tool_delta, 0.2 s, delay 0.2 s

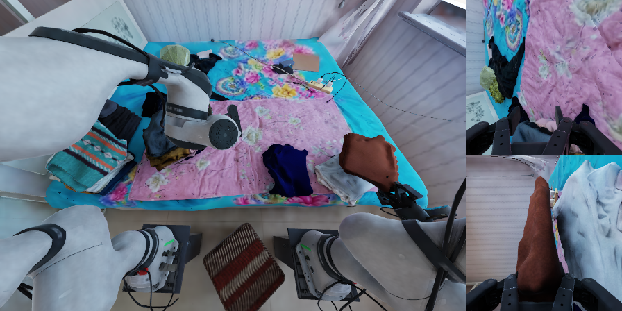R 661 574 181, -19 4 98, 0 100 -4, 49. L -110 466 425, -24 67 70, 21 74 -64, 57. Camera 715, -1 88 48, 100 2 0

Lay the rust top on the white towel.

R500516499502500500462 L500500500500500500499
